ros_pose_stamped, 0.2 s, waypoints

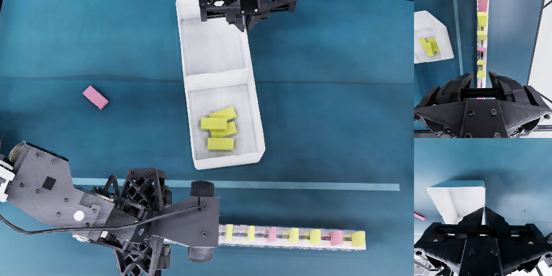R 246 -49 65, 0 -1 -100, 12 -99 1, 2. L -110 72 94, 0 -29 -96, -100 0 0, 42. Camera -167 6 798, 27 1 -96, 1 -100 -1
right_pose: {position: {x: 0.2458, y: -0.0493, z: 0.0653}, orientation: {x: 0.998, y: 0.060, z: 0.000, w: 0.005}}
right_gripper: {position: 0.0021}
left_pose: {position: {x: -0.1096, y: 0.0723, z: 0.0938}, orientation: {x: 0.698, y: -0.700, z: 0.106, w: 0.104}}
left_gripper: {position: 0.0418}

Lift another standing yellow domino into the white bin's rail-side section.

right_pose: {position: {x: 0.2448, y: -0.0491, z: 0.0631}, orientation: {x: 0.998, y: 0.057, z: -0.002, w: 0.009}}
right_gripper: {position: 0.0000}
left_pose: {position: {x: -0.1095, y: 0.0722, z: 0.0939}, orientation: {x: 0.698, y: -0.700, z: 0.106, w: 0.104}}
left_gripper: {position: 0.0000}
